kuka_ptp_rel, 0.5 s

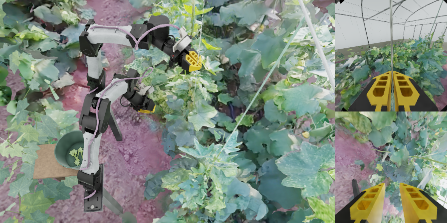R joints 66 127 95 -58 41 -1, 272 75 790, 60 -27 -76, 70 -29 65, 29. L joints -21 101 114 -14 23 0, 462 9 1225, 71 -70 -2, -70 -71 1, 3. Camera 324 -575 2046, 2 45 -89, 100 -8 -2

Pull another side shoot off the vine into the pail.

R: PTP_REL {A1 -10.08, A2 11.16, A3 13.93, A4 -5.13, A5 7.05, A6 -4.29}
R: GRIP(29.7)
L: GRIP(0.0)
